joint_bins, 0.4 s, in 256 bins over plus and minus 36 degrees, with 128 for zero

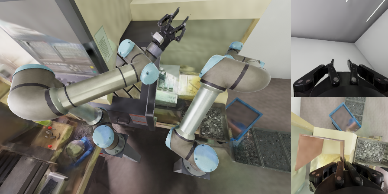R joints 65 -47 73 -115 -89 238, 722 -470 158, -3 2 -100, -99 -13 2, 4. L joints 40 -99 103 -38 85 31, 505 -84 749, 59 -59 55, -45 -81 -38, 52. Camera -116 -78 997, 53 21 -82, 22 -97 -11

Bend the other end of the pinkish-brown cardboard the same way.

128 127 127 131 128 127 152 128 128 128 128 128 128 152
